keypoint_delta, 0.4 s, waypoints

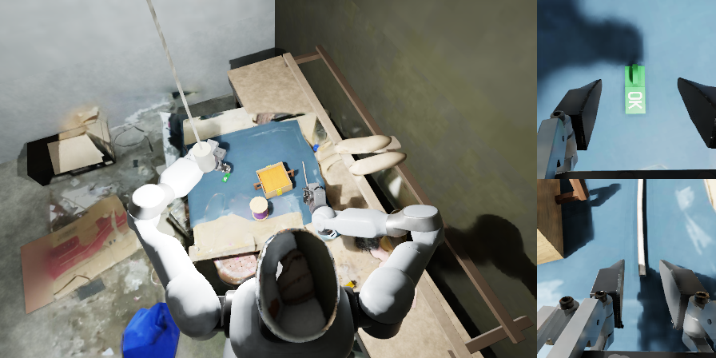R 171 1286 675, -9 64 77, 99 0 12, 28. L -236 1256 777, 17 90 39, 92 0 -38, 60. Camera 1342, -1 87 50, 100 2 0

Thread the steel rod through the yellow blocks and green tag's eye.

R500526511508501501492500499 L503569513466499512541500482
